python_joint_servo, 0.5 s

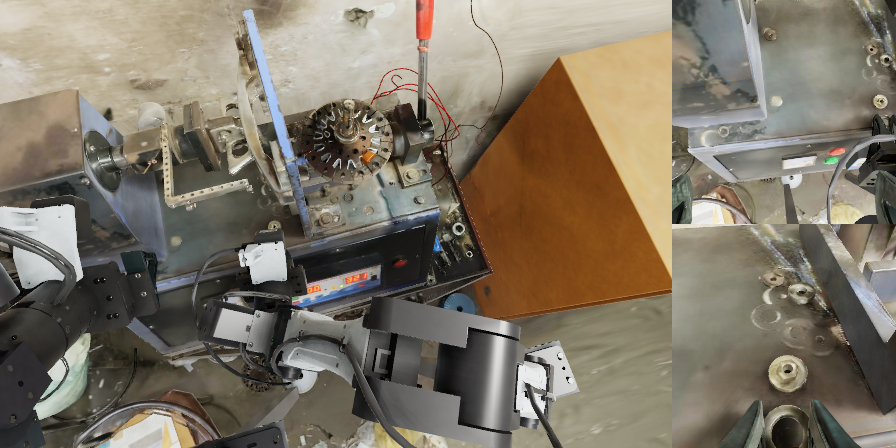R joints 64 122 60 3 58 53, 312 77 328, 88 -13 -46, -13 -99 2, 24. L joints 9 63 68 -61 9 12, 274 246 547, 56 -7 -83, -10 -100 2, 92. Camera 122 17 1015, 28 -7 -96, -26 -97 0
right.servo_j([1.110, 2.130, 1.055, 0.044, 1.006, 0.928])
right.gripper.move(0.024)
left.servo_j([0.155, 1.106, 1.190, -1.072, 0.161, 0.202])
left.gripper.move(0.092)

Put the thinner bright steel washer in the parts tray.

right.servo_j([1.081, 1.780, 0.727, 0.001, 0.846, 0.975])
right.gripper.move(0.000)
left.gripper.move(0.091)
